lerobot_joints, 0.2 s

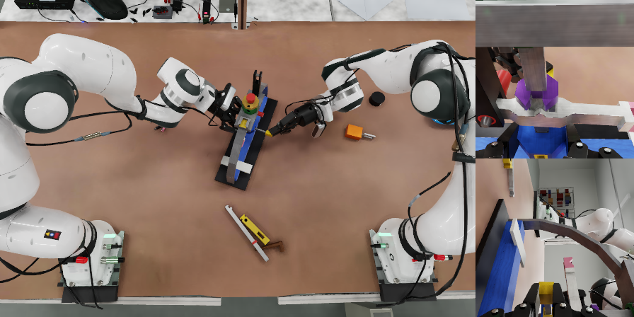R joints 8 48 11 -111 75 93 114, 376 -98 108, -49 87 -1, 0 1 100, 16. L joints -11 36 -33 -114 -64 144 129, 402 -3 114, -27 -75 -60, -94 35 0, 49. Camera -88 36 1046, 36 0 -93, -1 -100 0
{"right_j1.pos": 8.5, "right_j2.pos": 47.8, "right_j3.pos": 11.4, "right_j4.pos": -110.5, "right_j5.pos": 75.2, "right_j6.pos": 93.2, "right_j7.pos": 114.0, "right_grip.pos": 18, "left_j1.pos": -11.2, "left_j2.pos": 35.8, "left_j3.pos": -32.7, "left_j4.pos": -114.2, "left_j5.pos": -64.0, "left_j6.pos": 143.7, "left_j7.pos": 129.0, "left_grip.pos": 55}

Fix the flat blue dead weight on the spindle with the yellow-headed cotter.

{"right_j1.pos": 8.7, "right_j2.pos": 48.4, "right_j3.pos": 11.9, "right_j4.pos": -109.8, "right_j5.pos": 75.9, "right_j6.pos": 93.8, "right_j7.pos": 114.4, "right_grip.pos": 0, "left_j1.pos": -11.1, "left_j2.pos": 35.7, "left_j3.pos": -32.7, "left_j4.pos": -114.5, "left_j5.pos": -64.0, "left_j6.pos": 143.7, "left_j7.pos": 129.0, "left_grip.pos": 10}
